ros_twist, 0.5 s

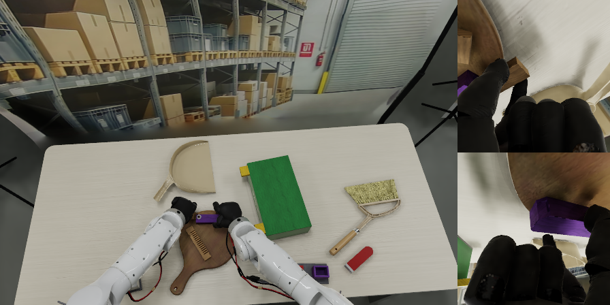R 527 73 33, 11 67 -73, -99 15 -1, 52, tips 0 -104 209, 8 -169 203, -3 -123 128, 10 -123 116, 29 -121 107. L 542 196 35, -6 -19 -98, 100 -9 -4, 23, tips 1 129 219, -3 158 202, -14 122 126, 0 125 114, 14 123 106. Camera 61 51 1369, 49 -2 -87, -7 -100 -1

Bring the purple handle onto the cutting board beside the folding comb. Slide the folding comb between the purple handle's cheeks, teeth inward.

right_twist: {linear: {x: 0.003, y: 0.019, z: -0.003}, angular: {x: 0.31, y: -0.04, z: -0.01}}
right_gripper: {position: 0.054}
right_thumb: {thumb_x: 0.000, thumb_y: 0.000, thumb_z: 0.000}
right_index: {index_x: 0.000, index_y: 0.000, index_z: 0.000}
right_middle: {middle_x: 0.000, middle_y: 0.000, middle_z: 0.000}
right_ring: {ring_x: 0.000, ring_y: 0.000, ring_z: 0.000}
right_little: {little_x: 0.000, little_y: 0.000, little_z: 0.000}
left_twist: {linear: {x: 0.001, y: 0.000, z: 0.000}, angular: {x: 0.00, y: 0.00, z: 0.00}}
left_gripper: {position: 0.000}
left_thumb: {thumb_x: 0.000, thumb_y: 0.000, thumb_z: 0.000}
left_index: {index_x: 0.000, index_y: 0.000, index_z: 0.000}
left_middle: {middle_x: 0.000, middle_y: 0.000, middle_z: 0.000}
left_ring: {ring_x: 0.000, ring_y: 0.000, ring_z: 0.000}
left_little: {little_x: 0.000, little_y: 0.000, little_z: 0.000}
